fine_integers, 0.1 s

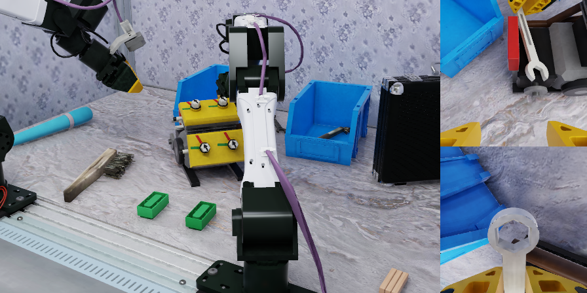R 471 41 77, 17 39 -91, -50 -76 -42, 14. L 328 195 163, 55 -52 -65, -68 -73 1, 44. Camera -575 -594 513, 78 49 -39, 53 -85 -1
47127,4129,7720,-25994,7508,-776,1390,32805,19478,16347,24244,-9463,11019,4419

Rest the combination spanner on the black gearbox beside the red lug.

46289,3835,7432,-26313,7523,-507,0,32799,19478,16338,24245,-9462,11016,4528
